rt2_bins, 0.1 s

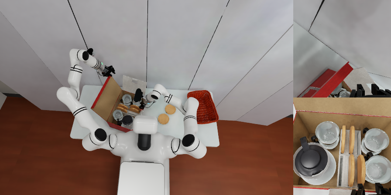R 359 53 166, 14 33 -93, 98 -18 9, 28. L 483 258 391, 31 -30 -90, 52 -75 42, 22. Camera -180 -20 1355, 46 3 -89, 7 -100 1

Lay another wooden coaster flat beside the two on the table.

0 124 135 124 126 133 121 139 128 128 128 128 128 128 164
